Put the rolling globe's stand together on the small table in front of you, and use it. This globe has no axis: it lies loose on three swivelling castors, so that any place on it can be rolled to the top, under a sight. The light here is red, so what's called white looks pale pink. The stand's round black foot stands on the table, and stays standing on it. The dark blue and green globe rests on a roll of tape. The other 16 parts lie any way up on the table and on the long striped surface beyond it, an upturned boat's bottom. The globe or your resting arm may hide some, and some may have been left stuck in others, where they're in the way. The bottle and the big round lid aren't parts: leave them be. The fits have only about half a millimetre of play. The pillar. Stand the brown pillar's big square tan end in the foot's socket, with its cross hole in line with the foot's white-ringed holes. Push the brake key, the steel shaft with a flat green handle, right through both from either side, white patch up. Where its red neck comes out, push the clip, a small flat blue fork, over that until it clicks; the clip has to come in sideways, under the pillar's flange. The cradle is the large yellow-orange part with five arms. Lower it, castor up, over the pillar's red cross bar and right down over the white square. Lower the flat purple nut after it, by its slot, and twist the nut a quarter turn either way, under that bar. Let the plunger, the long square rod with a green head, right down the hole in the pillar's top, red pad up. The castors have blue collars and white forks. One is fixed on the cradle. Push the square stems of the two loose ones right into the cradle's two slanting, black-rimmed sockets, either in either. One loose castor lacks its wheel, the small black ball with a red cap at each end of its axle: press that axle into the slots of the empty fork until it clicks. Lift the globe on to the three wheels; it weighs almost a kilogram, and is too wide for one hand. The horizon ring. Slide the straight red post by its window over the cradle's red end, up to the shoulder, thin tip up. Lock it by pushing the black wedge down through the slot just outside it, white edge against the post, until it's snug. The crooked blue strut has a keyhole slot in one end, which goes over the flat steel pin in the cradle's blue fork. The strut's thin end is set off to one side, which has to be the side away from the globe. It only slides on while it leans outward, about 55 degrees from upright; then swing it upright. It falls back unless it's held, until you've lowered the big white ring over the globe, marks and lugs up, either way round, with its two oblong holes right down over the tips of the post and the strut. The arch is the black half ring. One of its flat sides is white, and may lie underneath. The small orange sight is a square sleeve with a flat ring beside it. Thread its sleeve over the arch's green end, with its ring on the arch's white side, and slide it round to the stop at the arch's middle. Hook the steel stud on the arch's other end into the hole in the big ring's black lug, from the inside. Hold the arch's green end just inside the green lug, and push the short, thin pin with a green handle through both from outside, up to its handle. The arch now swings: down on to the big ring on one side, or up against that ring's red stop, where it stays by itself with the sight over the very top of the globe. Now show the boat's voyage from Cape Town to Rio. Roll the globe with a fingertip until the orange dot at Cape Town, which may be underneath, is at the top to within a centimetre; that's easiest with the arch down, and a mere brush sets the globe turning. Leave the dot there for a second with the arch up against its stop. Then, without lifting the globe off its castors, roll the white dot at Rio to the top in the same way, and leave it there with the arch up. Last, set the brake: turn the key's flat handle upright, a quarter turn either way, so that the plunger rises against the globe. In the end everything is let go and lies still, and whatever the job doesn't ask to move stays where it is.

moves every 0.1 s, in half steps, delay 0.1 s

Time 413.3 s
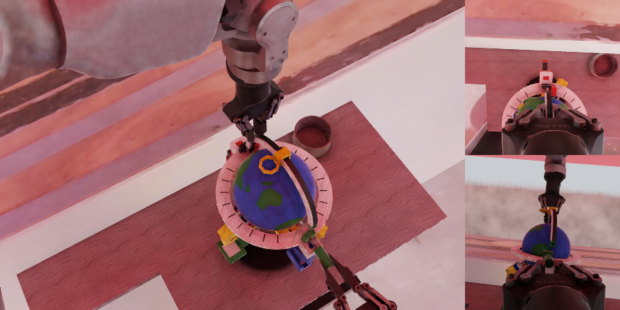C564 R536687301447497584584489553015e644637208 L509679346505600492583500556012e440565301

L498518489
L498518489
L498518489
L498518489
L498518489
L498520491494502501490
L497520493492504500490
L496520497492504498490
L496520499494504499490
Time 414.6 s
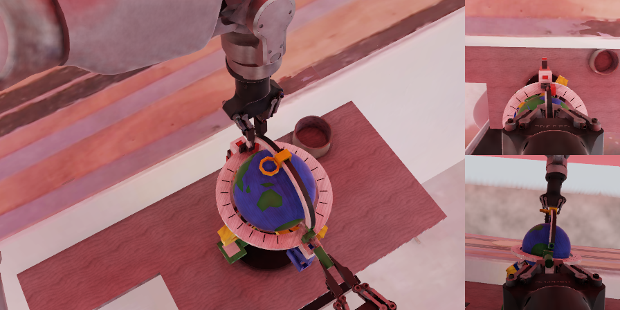C564 R536687301446497584584489553015e644637208 L510679346506599489584501554012e440567302

hold
hold
L499506496496500499490
L499512494494500499490
L500514492494500499490
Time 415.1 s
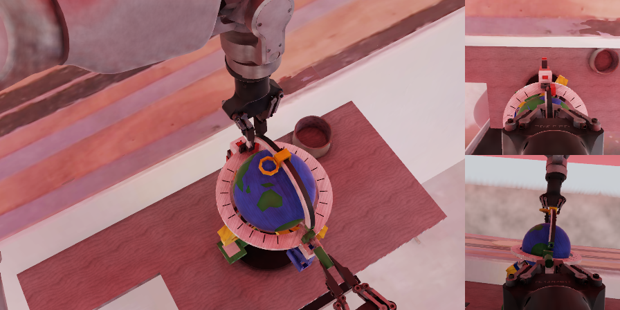C564 R536688301446497584584489553015e644637208 L510679346507599488584501554012e440567303

L498518487492502498490
L499524485490502498490
L499522485492500498490
L496518489
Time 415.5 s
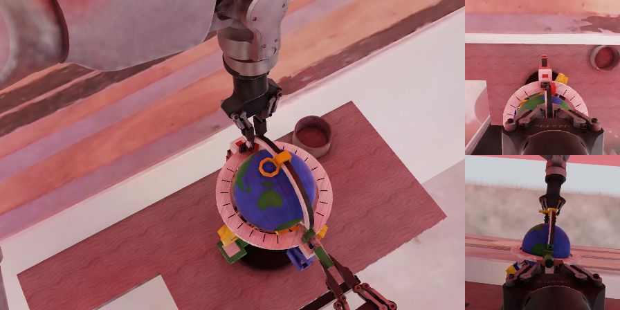C564 R536687301446497584584489553015e644637208 L510680346509598485585501553012e440569304

L496518487
L496518487
L496518487
L496518487
L496518487
L496518487
L496520491494502501490
L493520495492502498490
L490522498492500498490
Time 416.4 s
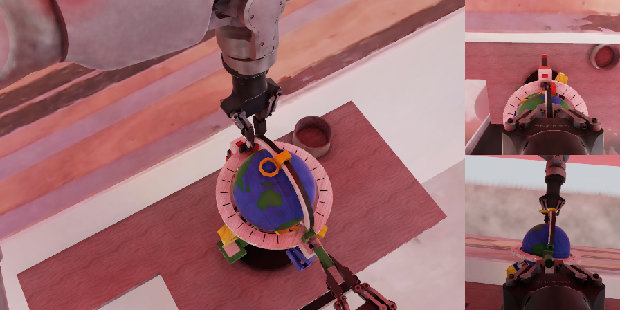C564 R536687301447497584584489553015e644637208 L510680346510598483585501553012e439570304

L500500500500500500490
L500500500500500500490
L498500498
hold
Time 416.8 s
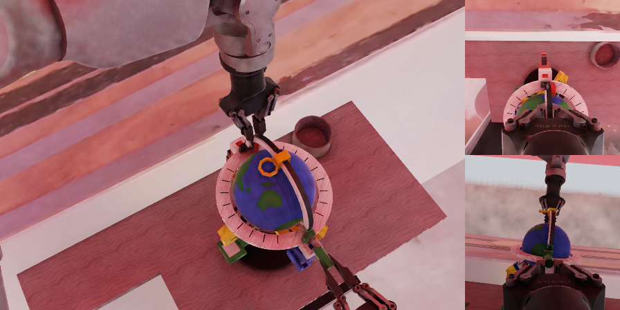C564 R536687301446497584584489553015e644637208 L510680346511598481585500553012e439571305

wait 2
L498506498494500499490
L496512499491500496490
L496512499493498497490
L494518497492498498490
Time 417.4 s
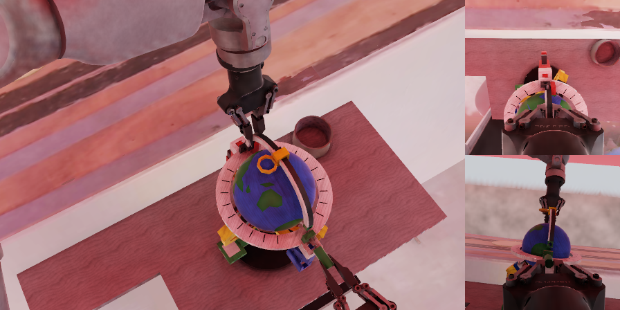C564 R536687301446497584584489553015e644637208 L510679346513597478585500553012e438572306

L493522495490500500490
L493522495492500500490
L493518497
L493518497e506498501
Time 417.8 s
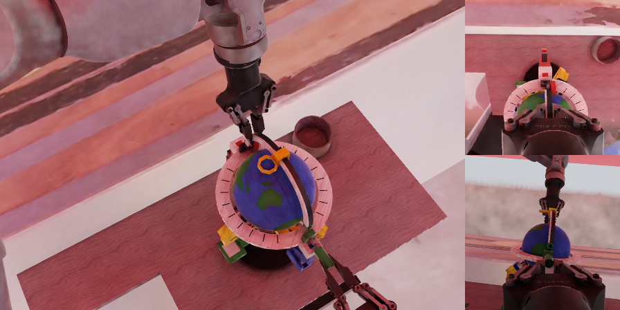C564 R536687301446497584584489553015e644637208 L510680346515595474585501553012e438574307

L493518497e506498499
L493518497
L491516496
L490516498
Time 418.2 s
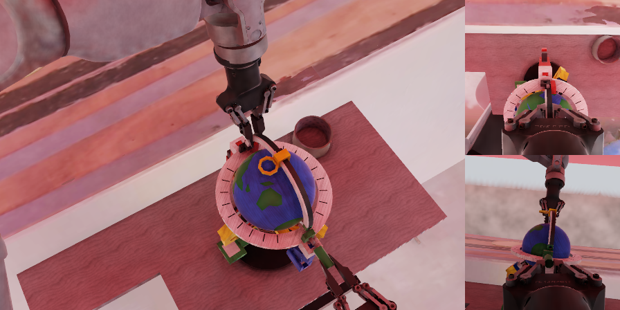C564 R536687301446497584584489553015e644637208 L510680346515595474585501553012e439574307

L490516498
L490518498496500499490
L490520498490500498490
L493520497494498501490
L493522495
L500500500500500500490
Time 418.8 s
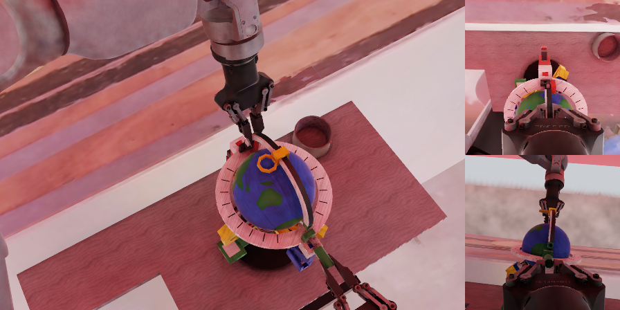C564 R536687301447497584584489553015e644637208 L510680346517594471585501553012e438576308

hold
L500500500
hold
hold
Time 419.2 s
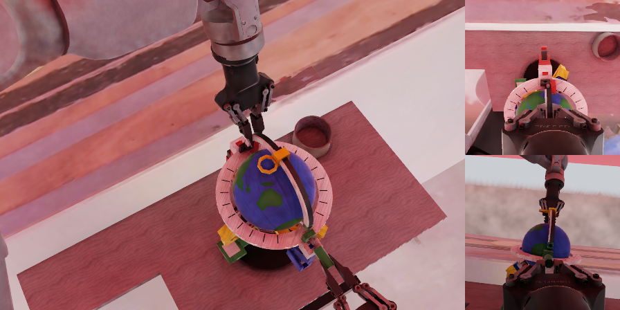C564 R536687301447497584584489553015e644637208 L510680346517594471585501553012e438576308

L496506499498500500490
L494512499494498499490
L494514499494498499490
L494518499494500499490
L493522497492500498490
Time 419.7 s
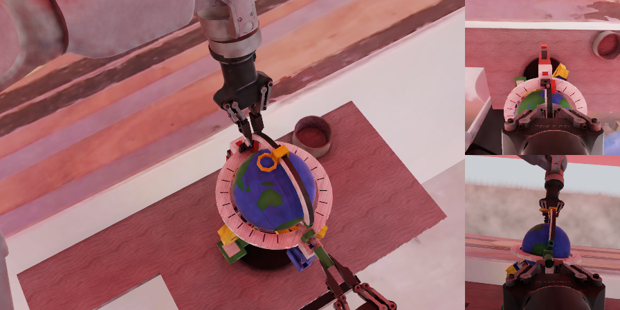C564 R536687301446497584584489553015e644637208 L510680346519593469585501553012e438577308

L493522497494498501490
L493522495
L493522497
L493520497
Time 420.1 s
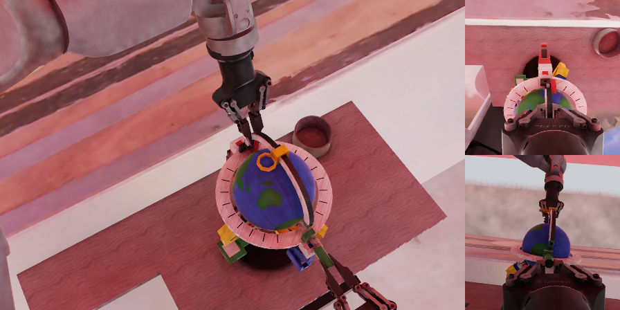C564 R536687301447497584584489553015e644637208 L510680346521592466584501554012e437578309

L493520497
L491520496
L491520496
L491520496
L491522496
L491524496
L493526493503500507490
L494526491508500512490
L500500500500500500490
L500500500500500500490
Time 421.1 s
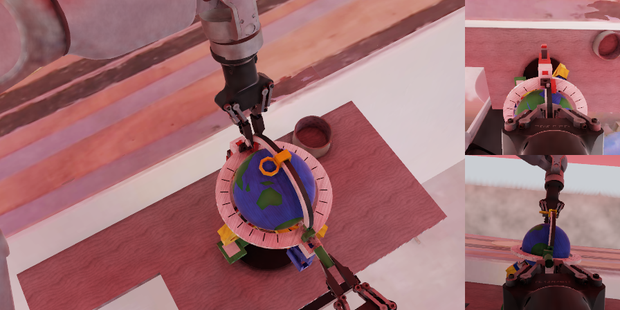C564 R536687301447497584584489553015e644637208 L510680346519593469584501554012e438577308

hold
L500504502
L500504502
L500504502
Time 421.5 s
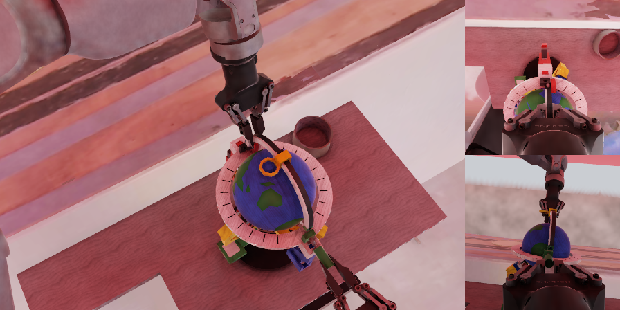C564 R536688301447497584584489553015e644637208 L510680346519593468584501554012e438577308

L496508501496500499490
L494514501491500496490
L494514501491498496490
L494520501491498496490
L492524498488500498490
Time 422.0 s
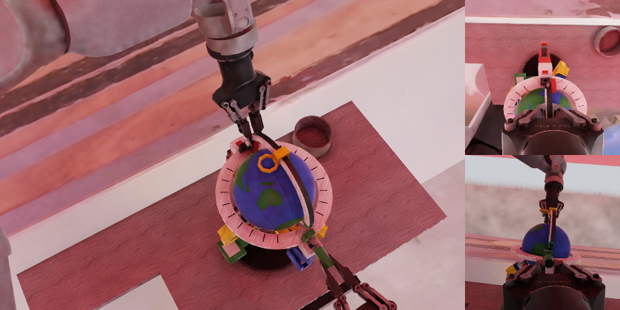C564 R536687301447497584584489553015e644637208 L510680346522591464584501554012e437580310

L492524498492500498490
L500500500500500500490
L500500500500500500490
L498500498
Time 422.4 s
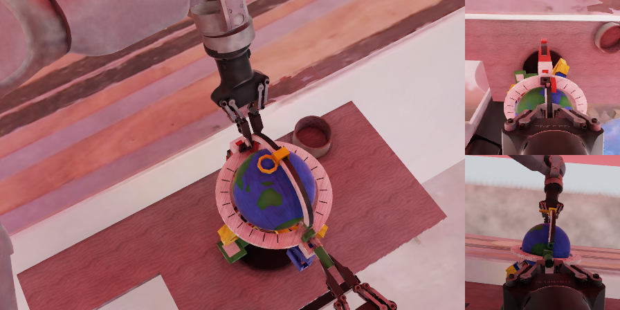C564 R536687301447497584584489553015e644637208 L510680346524589462584501554012e437582311

hold
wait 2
L498496498499500496490
L498494498498500491490
L499494496496498489490
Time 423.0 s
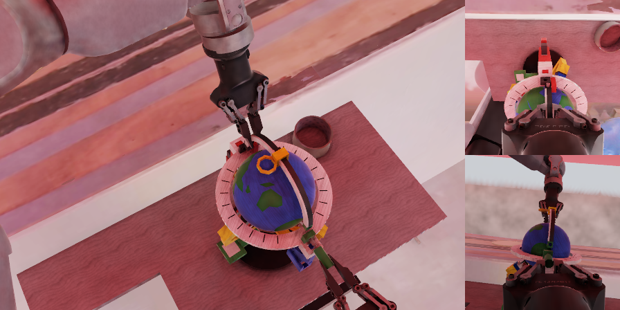C564 R536688301446497584584489553015e644637208 L510680346525589461585500553012e436582310

L501496496494498487490
L501498494493498484490
L501498494495498485490
L501498496495498485490
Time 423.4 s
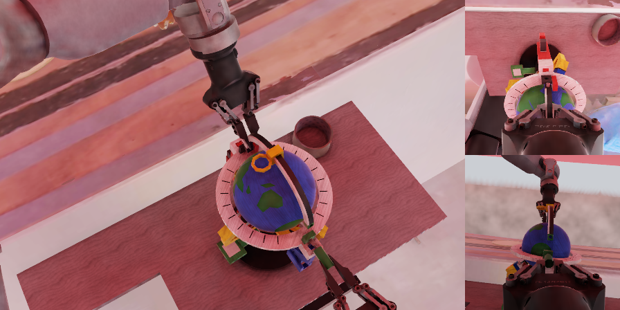C564 R536688301446498584584489553015e644637208 L509679345534584458583494555012e431585310

L502498492495498485490
L502498492493498484490
L500498492493498484490
L501500496498500491490
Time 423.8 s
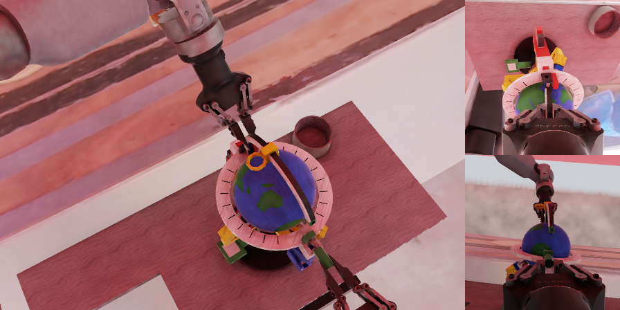C564 R536688301446498584584489553015e644637208 L509679344543578455582487556012e425588310

L502496500e488510500
L506496499e494508501
L505496497
L503498496
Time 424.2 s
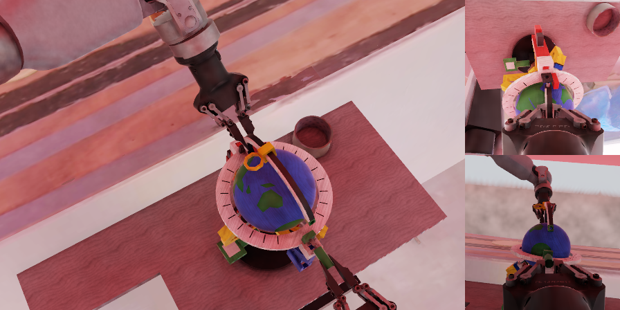C564 R536688301446498584584489553015e644637208 L509679344545577455581485556012e423590310

L502496498
L502496498
L502496498
L502496498
L502496498
L502496498
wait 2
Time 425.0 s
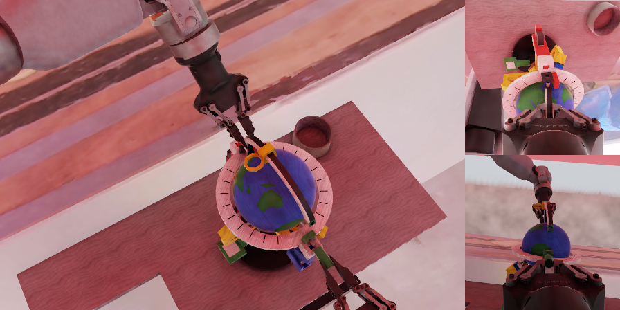C564 R536688301446498584584489553015e644637208 L509679344545577455581485556012e423590310

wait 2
L502504500
L502508498
L502512498
L500512498500498500490
L500512498e489514502
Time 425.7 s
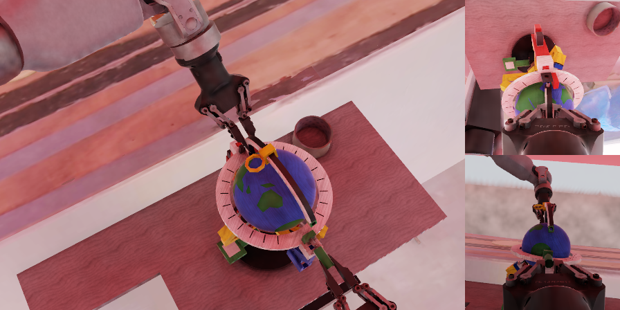C564 R536688301446498584584489553015e644637208 L509679344545577455581485557012e423590310

L498512500e489518502
L500508498
hold
hold
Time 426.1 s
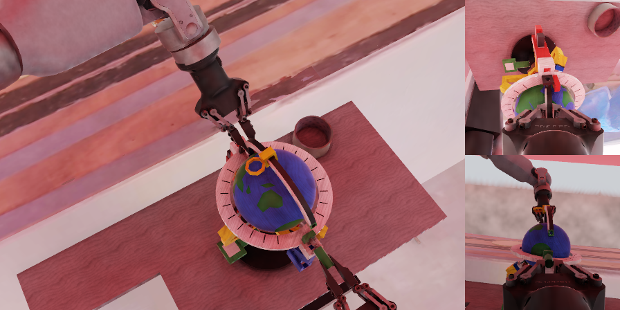C564 R536688301446498584584489553015e644637208 L509681343546577456581485557012e422593311

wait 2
L500502502
L497502504
L497500507502500502490
L497500507
L497500507
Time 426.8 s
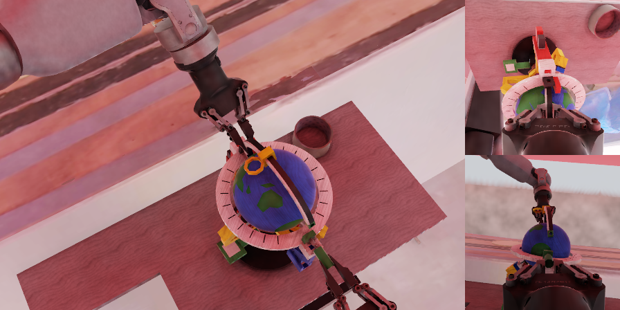C564 R536688301446498584584489553015e644637208 L509682344545577456581485557012e421593311

L495500507504500501490
L497500506
Le496508501
Le498510502
